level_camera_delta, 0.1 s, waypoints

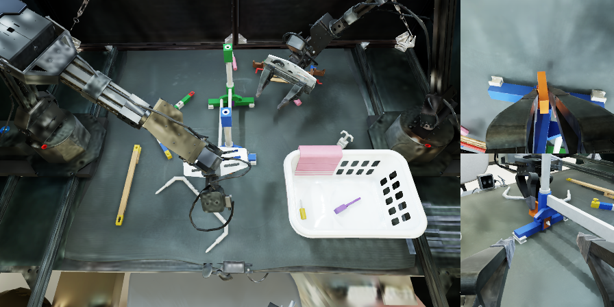R 92 569 488, -60 10 -79, -80 -2 60, 59. L -20 636 325, 26 93 27, -96 27 0, 7. Camera 674, -2 87 50, 100 2 0

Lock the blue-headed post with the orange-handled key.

R500500500500500500500 L496501495500503475493
